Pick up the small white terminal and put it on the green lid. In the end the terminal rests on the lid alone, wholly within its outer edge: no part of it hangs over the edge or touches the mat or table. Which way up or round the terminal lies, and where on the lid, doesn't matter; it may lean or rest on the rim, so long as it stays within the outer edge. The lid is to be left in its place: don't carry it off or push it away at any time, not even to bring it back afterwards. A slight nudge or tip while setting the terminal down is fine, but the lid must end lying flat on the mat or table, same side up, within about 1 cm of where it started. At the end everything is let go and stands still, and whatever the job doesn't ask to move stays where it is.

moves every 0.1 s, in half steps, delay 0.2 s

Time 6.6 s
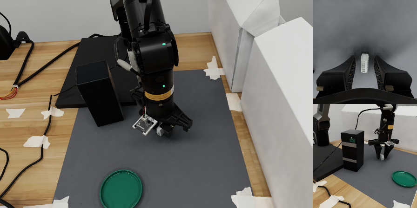C550 R494611324499600503580503440022

R500498500500500500489
R500498500500500500489
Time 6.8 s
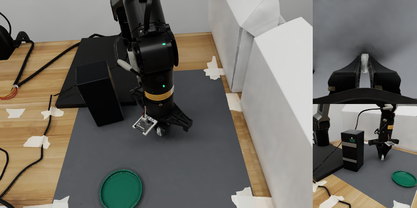C550 R494611324499600503580502440012

R500498500500500500489
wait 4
R499480489
R496462479
R483444449496504499490
R472434425493506500490
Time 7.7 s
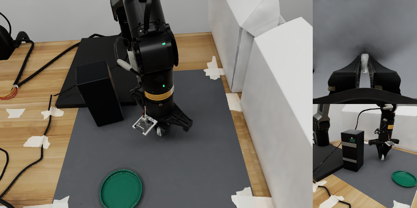C550 R494611324499600503580502440012

R463448416493508500490
R460470421497508500490
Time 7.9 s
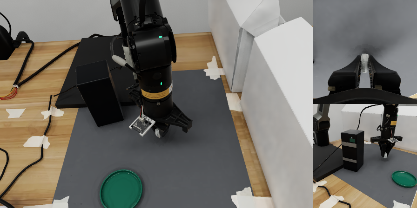C550 R493606319500600500579500439012

R458486427499506502490
R469494451
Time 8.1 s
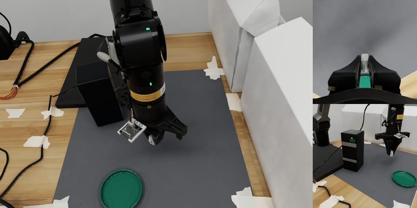C550 R490601311501600497577498437012

R467502452499504502490
R462510448497504500490
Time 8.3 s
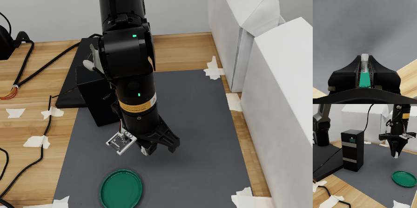C550 R487600305501600496576497435012

R458512443494504501490
R461512449494504501490
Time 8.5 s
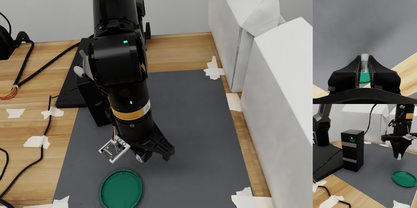C550 R484600301501600495575496434012

R468516463
R472518474500502500490
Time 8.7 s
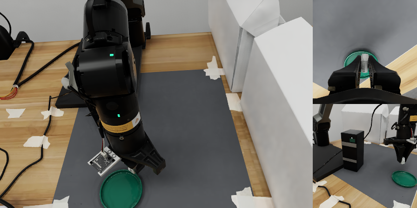C550 R481601296501600493574495433012

R476520482
R480516487503502500490
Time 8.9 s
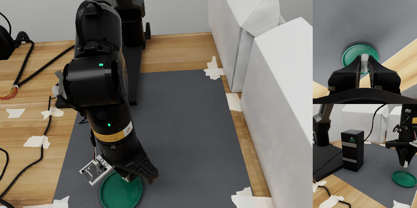C550 R479602293500600491574494433012

R485514491
R486512492
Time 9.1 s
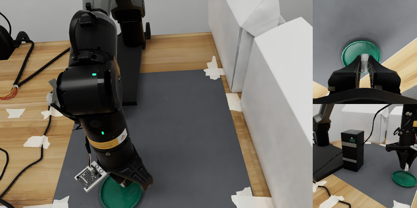C550 R477604292500600491573494432012

R486512492
R486512492502502501490
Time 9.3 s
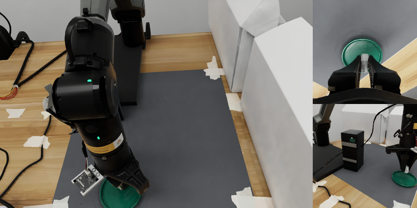C550 R475605291500600492573494432012

R488510493
R492506494
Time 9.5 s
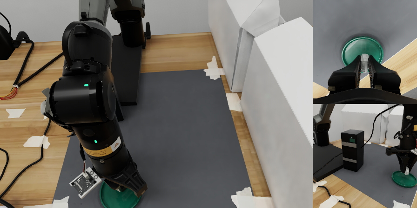C550 R474606290501600492573494432012

R495504496
R497502498
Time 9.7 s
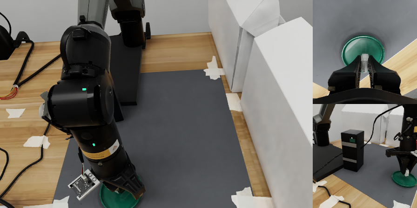C550 R474607290500600492573494431012

hold
hold
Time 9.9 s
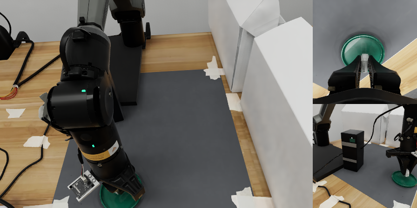C550 R474607290500600492572494431012

hold
hold
